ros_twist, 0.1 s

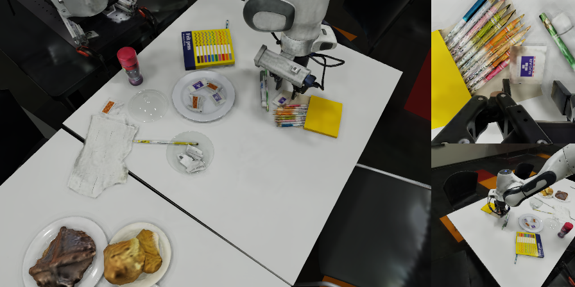R 707 170 29, 8 -2 -100, -100 1 -8, 51. Camera 900 -372 716, -30 35 -89, 75 66 0

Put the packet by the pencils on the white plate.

twist: {linear: {x: 0.003, y: -0.001, z: -0.022}, angular: {x: 0.01, y: -0.03, z: 0.02}}
gripper: {position: 0.051}
